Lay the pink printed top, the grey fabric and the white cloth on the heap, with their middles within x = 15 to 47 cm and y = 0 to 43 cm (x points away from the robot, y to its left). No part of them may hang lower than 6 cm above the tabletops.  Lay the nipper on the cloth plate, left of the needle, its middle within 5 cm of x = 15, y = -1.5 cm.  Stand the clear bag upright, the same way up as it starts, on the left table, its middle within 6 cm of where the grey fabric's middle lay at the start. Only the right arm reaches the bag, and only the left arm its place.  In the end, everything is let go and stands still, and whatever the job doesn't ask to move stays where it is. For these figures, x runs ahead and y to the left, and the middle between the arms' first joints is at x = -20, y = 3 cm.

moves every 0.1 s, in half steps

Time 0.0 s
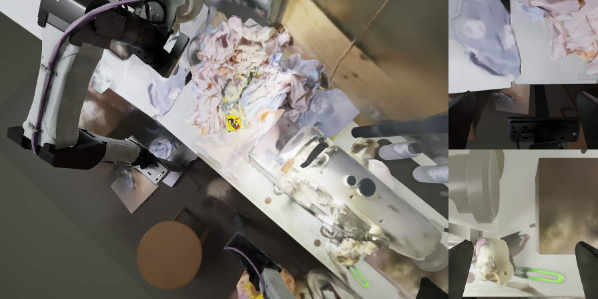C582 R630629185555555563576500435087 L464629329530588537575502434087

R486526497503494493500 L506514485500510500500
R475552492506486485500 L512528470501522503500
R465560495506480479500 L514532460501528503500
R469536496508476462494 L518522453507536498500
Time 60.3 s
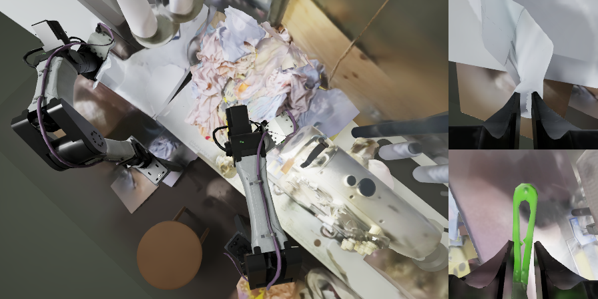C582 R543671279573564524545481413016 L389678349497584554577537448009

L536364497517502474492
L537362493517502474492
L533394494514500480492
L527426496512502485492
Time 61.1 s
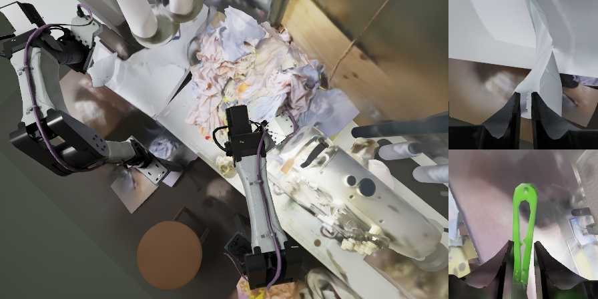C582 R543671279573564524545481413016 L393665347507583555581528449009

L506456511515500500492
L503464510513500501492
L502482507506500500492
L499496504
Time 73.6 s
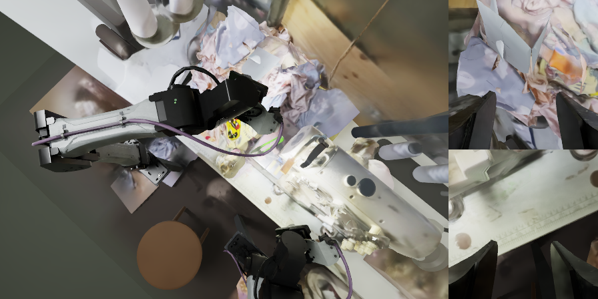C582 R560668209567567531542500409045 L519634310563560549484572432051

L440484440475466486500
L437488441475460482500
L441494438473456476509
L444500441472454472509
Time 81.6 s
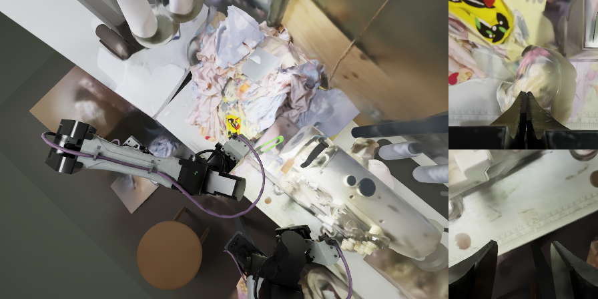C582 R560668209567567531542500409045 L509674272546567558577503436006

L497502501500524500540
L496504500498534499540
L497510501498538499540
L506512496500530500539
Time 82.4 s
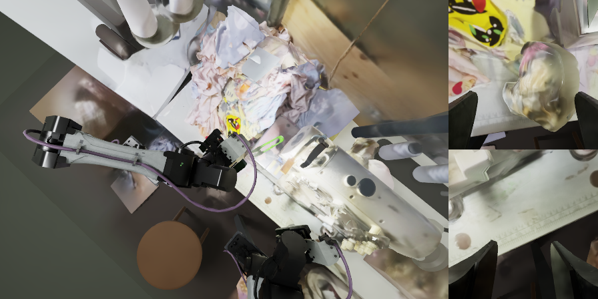C582 R560668209567567531542500409045 L507673273555568549564502423084

L505510498
L505506498
L504504500
hold
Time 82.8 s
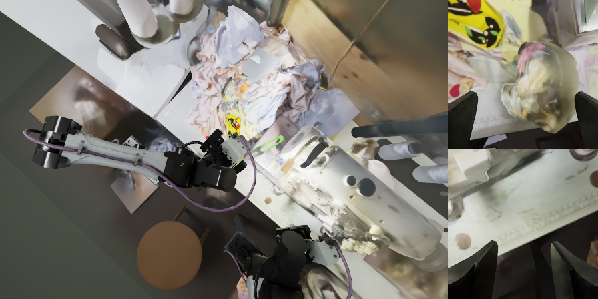C582 R560668209567567531542500409045 L508674272557567548563502422084

hold
hold
hold
hold
L506530502500496500500
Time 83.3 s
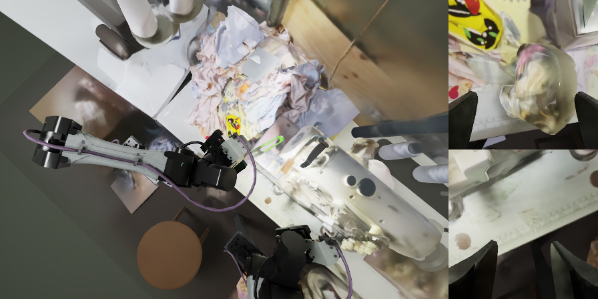C582 R560668209567567531542500409045 L508675272557567547563502422084

L512558503500492500500
L517568507499492502494
L520566508500494500494
L523554511500494496489
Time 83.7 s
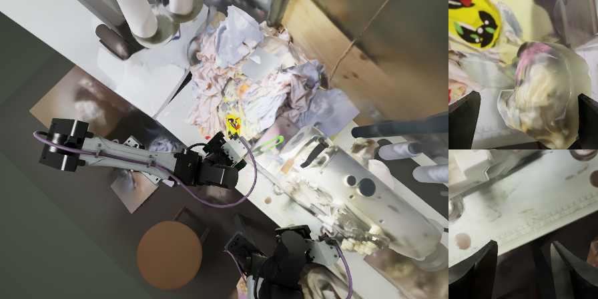C582 R560668209567567531542500409045 L509684273555568549564503423077

L524550510498496495492
L519536505499496497495
L514522501
L510510497500500500460
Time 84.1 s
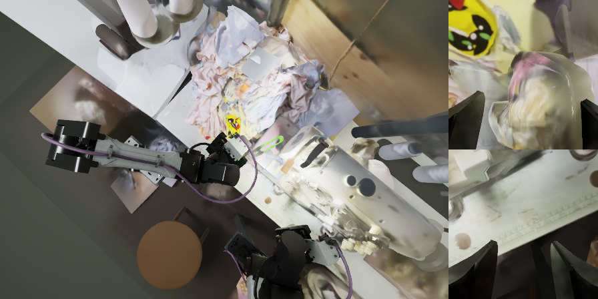C582 R560668209567567531542500409045 L511688275556567549565501424063

L507510498500500500460
L503512499501500503460
L503512499501500503460
L503512499501500503460
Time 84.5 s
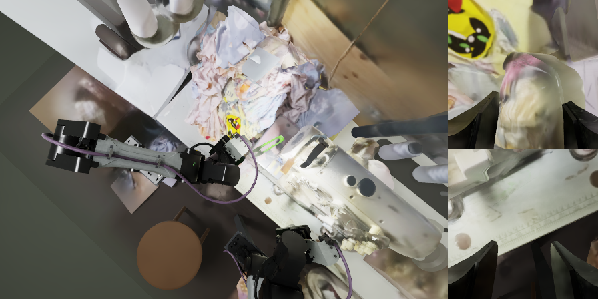C582 R560668209567567531542500409045 L511688274556567549565501424046

L500512500501500503460
L500512500
L498512499
L498498499
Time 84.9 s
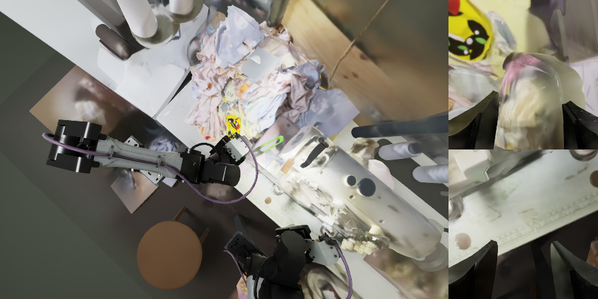C582 R560668209567567531542500409045 L512688274557566549565501424046

L496484499
L494464500
L490446498
L487420495
L486398492
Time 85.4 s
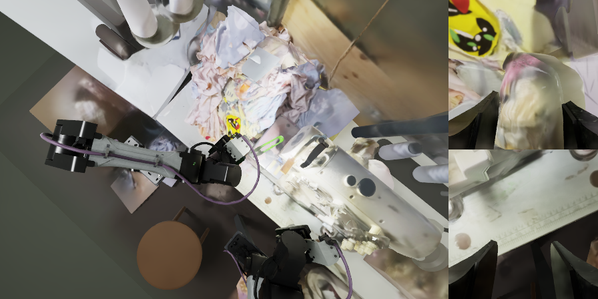C582 R560668209567567531542500409045 L510684275554568549565504424046

L489412496498498495490
L489440496
L488470497
L491476496
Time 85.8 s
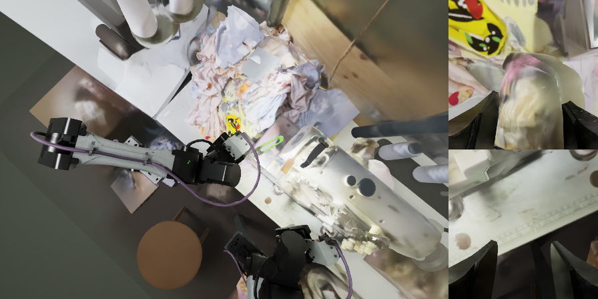C582 R560668209567567531542500409045 L509678275554568549565504424046

L498474495
L500472494
L502472494498498493490
L504474495498498493490
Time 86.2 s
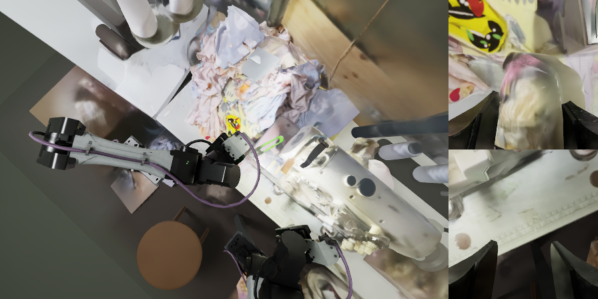C582 R560668209567567531542500409045 L509676274554568549565502424045

L503484499
L501494503
hold
hold
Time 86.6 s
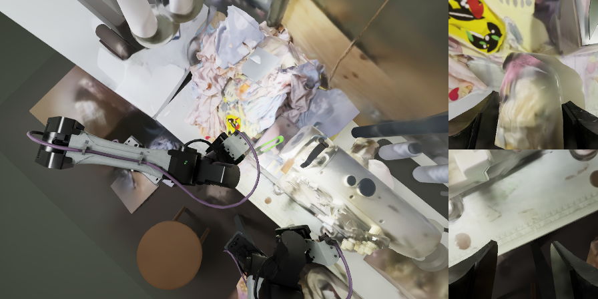C582 R560668209567567531542500409045 L509675274555568549565501424045

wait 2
L477494521
L455486538
L432484553
L438504542502502507490
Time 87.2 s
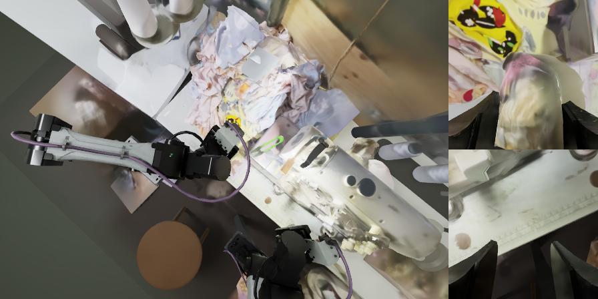C582 R560668209567567531542500409045 L505668279558563551568497427045

L435522539501506513490
L431530538500510517490
L419528548500510517490
L440522532499510514490
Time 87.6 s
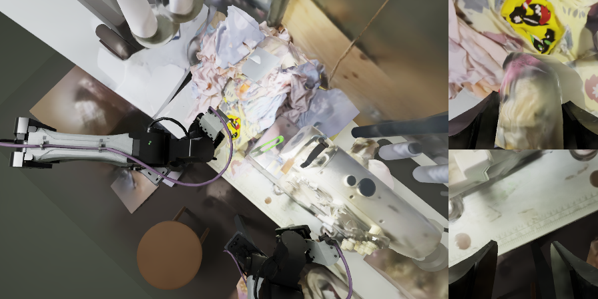C582 R560668209567567531542500409045 L495666288556563553570498428045

L444526527499506514490
L440534532497502514490
L425536543497496514490
L441532530497498512490
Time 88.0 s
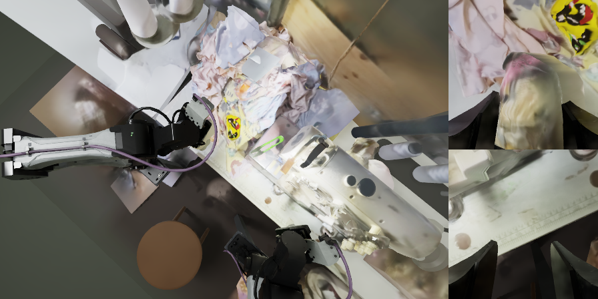C582 R560668209567567531542500409045 L487666294553564556573499432045

L447532526496500511490
L444536532495498513490
L432538542493494512490
L451534526494500510490
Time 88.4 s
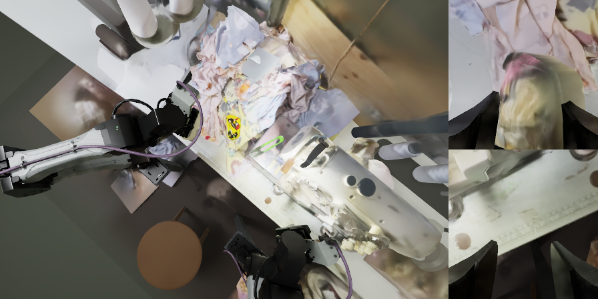C582 R560668209567567531542500409045 L475666304546564562581500441045

L456534524494504509490
L454536529493504508490
L441536541493498506490
L462530526493504506490
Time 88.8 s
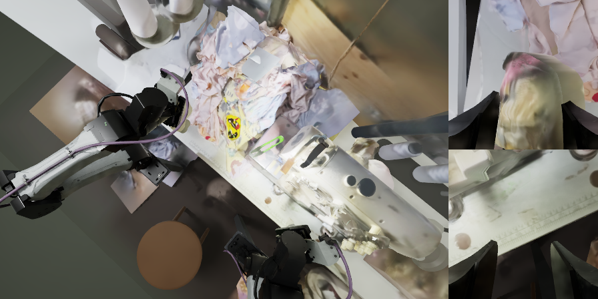C582 R560668209567567531542500409045 L466668310539565565586500448045

L472532523494508504490
L471534529494508504490
L458534546495500502490
L477526536498506499490
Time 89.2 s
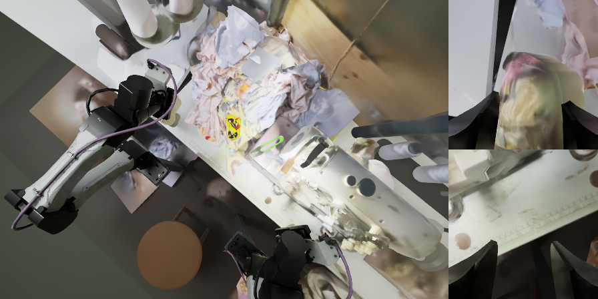C582 R560668209567567531542500409045 L455670317530568567591502458045

L486524542500512496490
L486526552500512496490
L474532567500508496490
L491528550501512496490
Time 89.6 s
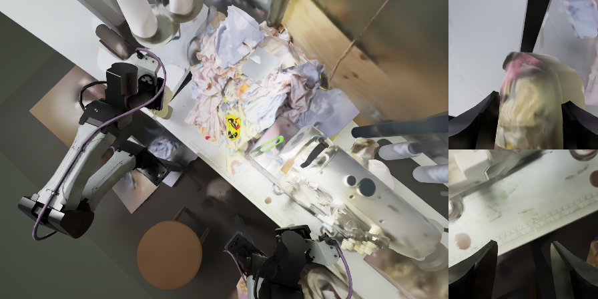C582 R560668209567567531542500409045 L447673325525570567593502463045

L496526554505514493490
L493528562507514494490
L480530578507508494490
L489524560509510495490
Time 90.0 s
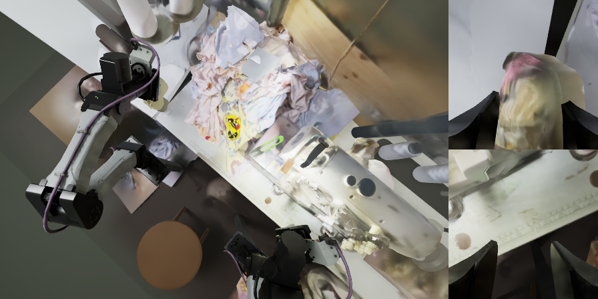C582 R560668209567567531542500409045 L442677333523571566594501466045

L493522562509510495490
L492512564512510492490
L486518568509506493490
L490512563511508494490
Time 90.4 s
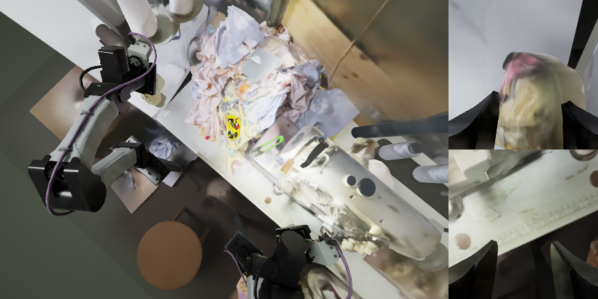C582 R560668209567567531542500409045 L438682340521573565595500469045

L499498558515510495490
L508498546516512493490
L511502537516512493490
L513508527513512494490
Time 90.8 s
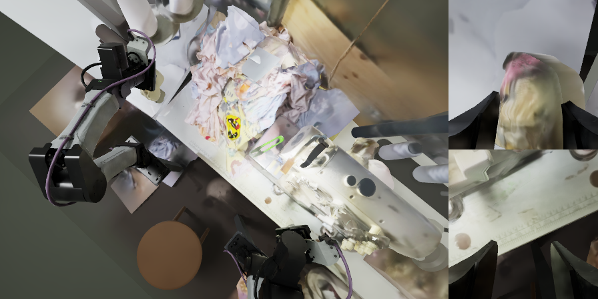C582 R560668209567567531542500409045 L437683344521571567595501469045

L512510520511512494490
L510520513507510494490
L510528506504510495490
L512536503502510494490
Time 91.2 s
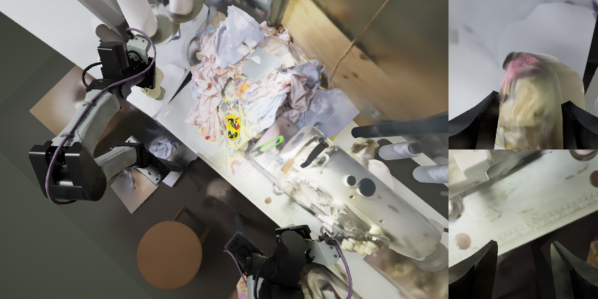C582 R560668209567567531542500409045 L437683346521569569595502469045

L513538501502510494490
L512530503502510494490
L512524503502510494490
L511518504502510494490
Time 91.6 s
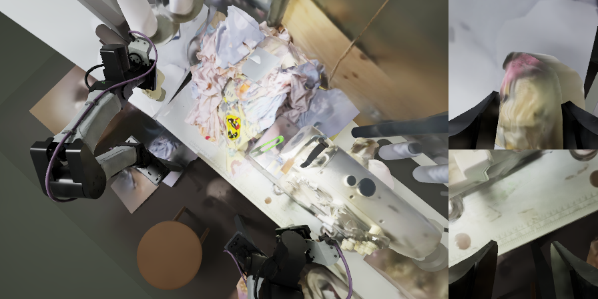C582 R560668209567567531542500409045 L437686346521569569595502469045

L512518503502510494490
L513518501502510494490
L511516500502510494490
L509514499501510496490
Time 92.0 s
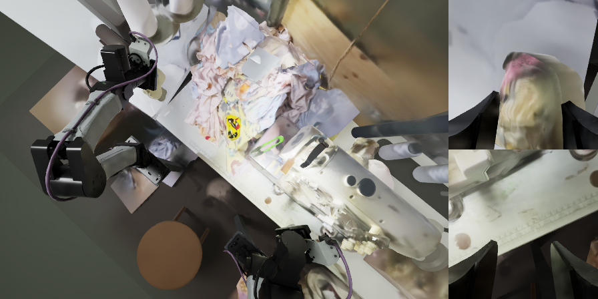C582 R560668209567567531542500409045 L437686347523568570594501467045

L507512498500508496490
L507512494497506497490
L506514491
L504514489494500500490
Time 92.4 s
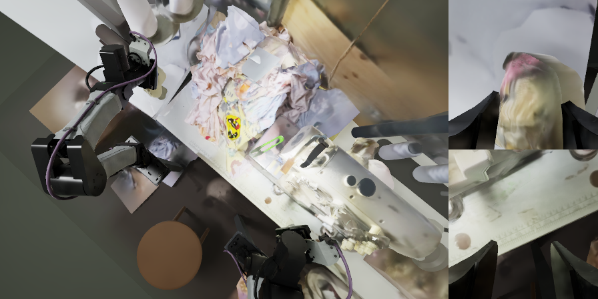C582 R560668209567567531542500409045 L438686348526566571593501464045

L503514488494500500490
L503514488492500499490
L500512489492498499490
L501512487492500499533
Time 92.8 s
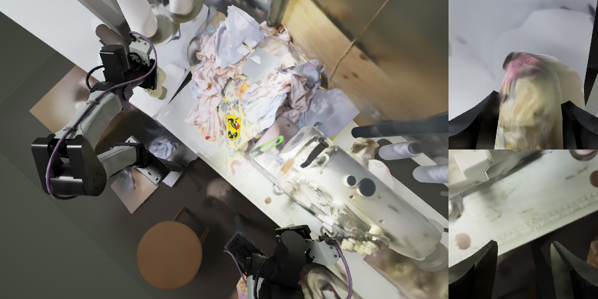C582 R560668209567567531542500409045 L438686348526565571593501464046

L501512487492498499533
L501512487492498499528
L498500495
L499492502
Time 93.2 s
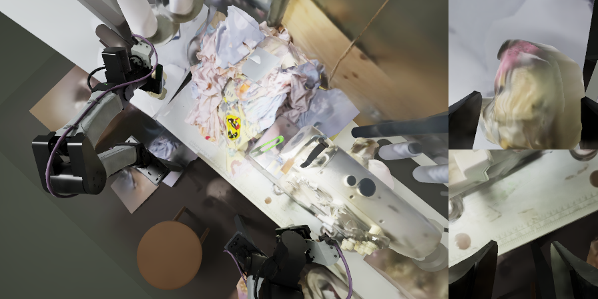C582 R560668209567567531542500409045 L438689346527569568593499463076

L499490504
L498488506
L494464504
L495438502
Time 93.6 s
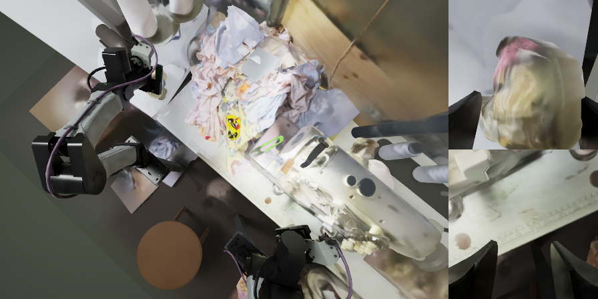C582 R560668209567567531542500409045 L438689345527569567593498464076

L493414502506498502505
L495402502508498501505
L487404484
L476408467
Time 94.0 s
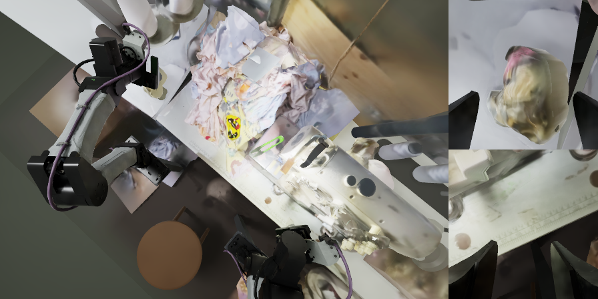C582 R560668209567567531542500409045 L437675345526567569594499465081

L466404446
L461398431
L477430444497508501500
L494466461497510503500
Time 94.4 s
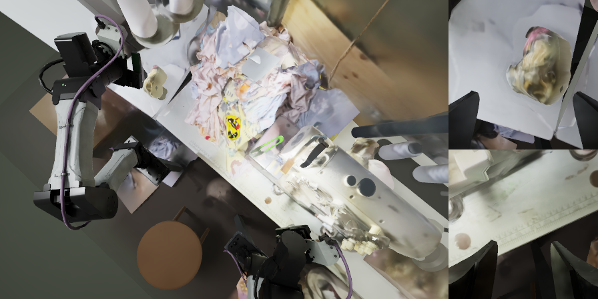C582 R560668209567567531542500409045 L431660338523566571595500469081

L509496478495512502500
L507498488497510503500
L506492496501508503500
L504490501504508501500
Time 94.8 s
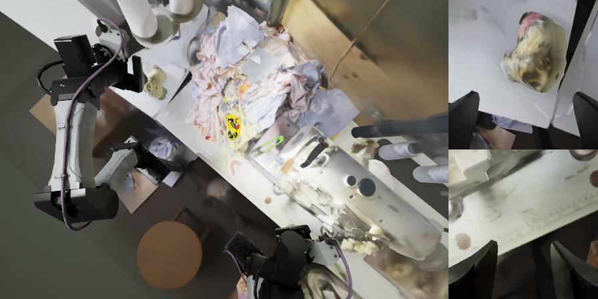C582 R560668209567567531542500409045 L431662335525569568594498467081

L503486503506506502500
L502486505506504502500
L500488504
L500492504
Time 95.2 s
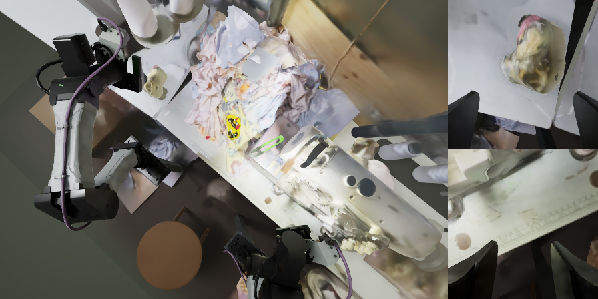C582 R560668209567567531542500409045 L431661335526568568594500465081

L499496502
hold
hold
hold
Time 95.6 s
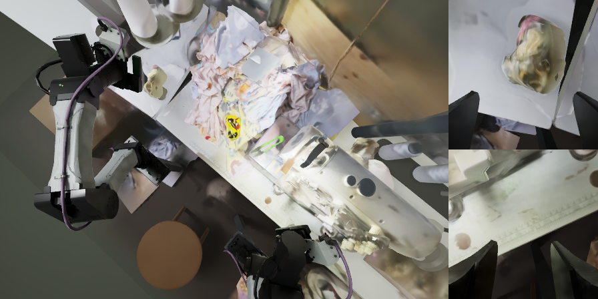C582 R560668209567567531542500409045 L431661335526568568594500465081

hold
hold
hold
hold
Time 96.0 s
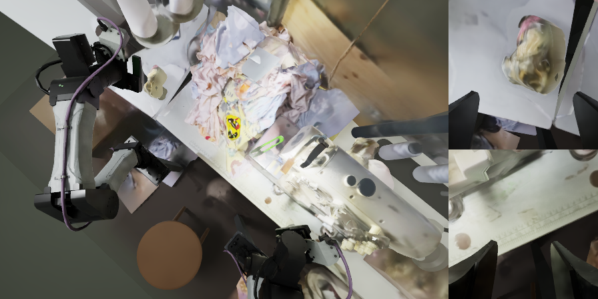C582 R560668209567567531542500409045 L431660335526568569594500465081

hold
hold
hold
hold
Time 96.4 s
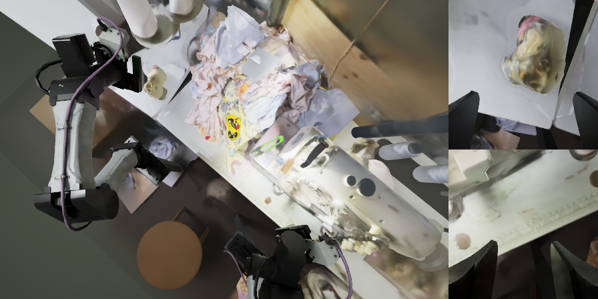C582 R560668209567567531542500409045 L431660335526568569594500465081

done
